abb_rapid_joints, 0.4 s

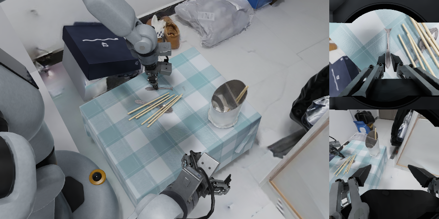R joints -104 45 56 126 45 -35 -6, 414 -341 259, 78 19 -60, 24 -97 1, 98. L joints -24 -75 110 -68 -119 31 -8, 530 115 16, 11 -8 -99, -58 -81 0, 19. Camera 128 -492 1042, 30 41 -86, 81 -59 0
T_ROB_R: MoveAbsJ [-104.0,44.9,55.8,126.2,44.8,-34.8,-6.3], vmax, fine, tool0;
T_ROB_R: g_MoveTo 98.4;
T_ROB_L: MoveAbsJ [-23.7,-75.4,109.9,-68.0,-119.1,31.1,-8.5], vmax, fine, tool0;
T_ROB_L: g_MoveTo 18.9;

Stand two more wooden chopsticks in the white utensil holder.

T_ROB_L: MoveAbsJ [-24.7,-75.1,109.9,-69.5,-119.2,31.3,-9.3], vmax, fine, tool0;
T_ROB_L: g_MoveTo 21.4;
